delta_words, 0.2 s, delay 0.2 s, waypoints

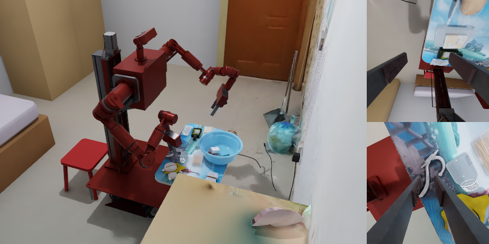R -64 1237 1507, 17 97 19, 73 0 -68, 24. L 194 1139 1803, -42 91 5, -11 1 -99, 80. Camera 1279, 0 56 83, 100 0 0

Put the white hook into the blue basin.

R left 2 down 6 tipaway 0 open 1 L left 3 down 2 near 3 tipaway 0 close 1
